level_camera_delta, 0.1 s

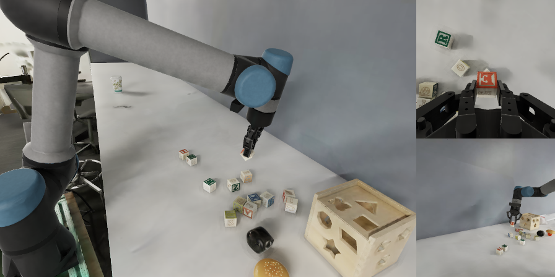R 129 364 650, -14 97 18, 47 -9 88, 28. Camera 495, 0 45 89, 100 0 0

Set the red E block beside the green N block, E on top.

R435553524518513527472
